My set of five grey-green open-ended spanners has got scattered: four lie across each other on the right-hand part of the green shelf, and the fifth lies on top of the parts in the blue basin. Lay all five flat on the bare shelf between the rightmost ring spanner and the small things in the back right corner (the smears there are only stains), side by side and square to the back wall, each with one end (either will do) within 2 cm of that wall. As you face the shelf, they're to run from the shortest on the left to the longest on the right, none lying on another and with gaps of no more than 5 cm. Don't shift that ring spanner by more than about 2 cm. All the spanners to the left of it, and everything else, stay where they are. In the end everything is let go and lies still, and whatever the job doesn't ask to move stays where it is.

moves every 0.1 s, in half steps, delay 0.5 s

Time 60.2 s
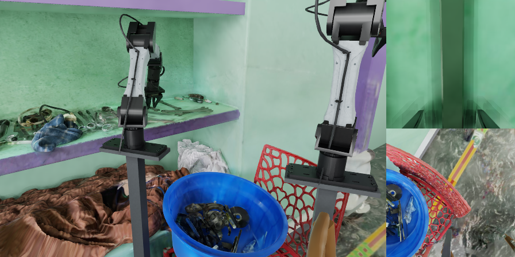C519 R615513471517588545592503461098 L444583578481596519580504559033

L540442527507548487500
L546450528503556488500
L555458532503560490500
L565470533503562490500
L568476527501562490500
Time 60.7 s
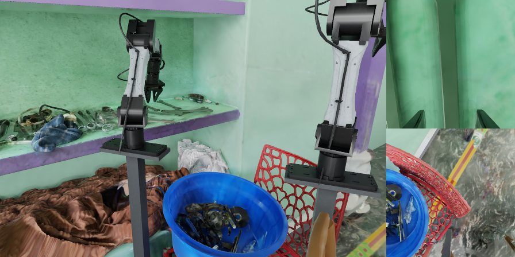C519 R615513471517588545592503461098 L445575579484597518584504554033

L570474525503564490500
L574470518505566490500
L575466510507566489500
L574460494507566489500
L573454480507566489500
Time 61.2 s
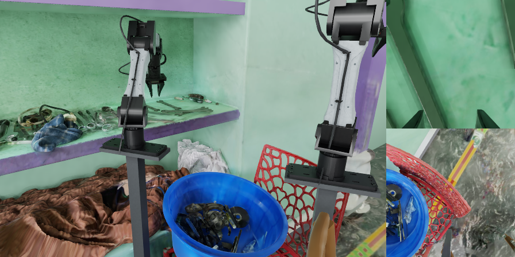C519 R615513471517588545592503461098 L450569583493598520596501527033

L570452476509568489500
L570448472511566489500
L568442471515566489500
L566434475519566488500
L564434473519566486500
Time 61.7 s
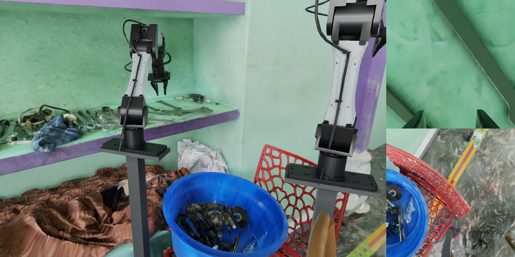C519 R615513471517588545592503461098 L458568585504598519600498493033

L564440469517566487500
L563446461513568485500
L563448457511568483500
L563446455513568483500
L563444459515566481500
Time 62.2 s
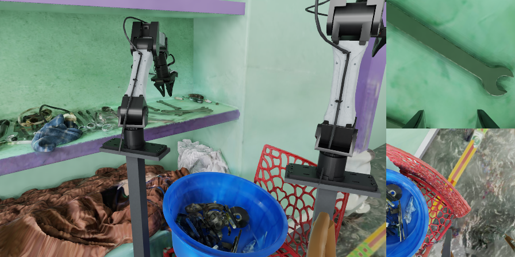C519 R615513471517588545592503461098 L465568580514598516591494458033

L565442461516566479500
L565440463516566479500
L566446467514566477500
L566452475514564475500
L569454481516564473500
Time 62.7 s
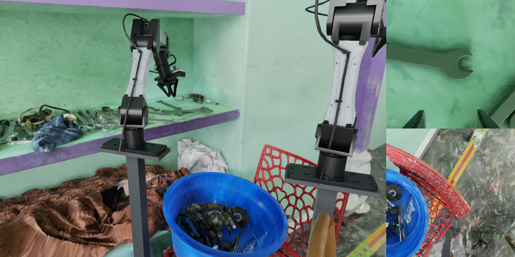C519 R615513471517588545592503461098 L471567575524597511570491429033

L569460483516564473500
L566464475512556475500
L564464471510548477500
L558470469511534483500
L554478470509520489500
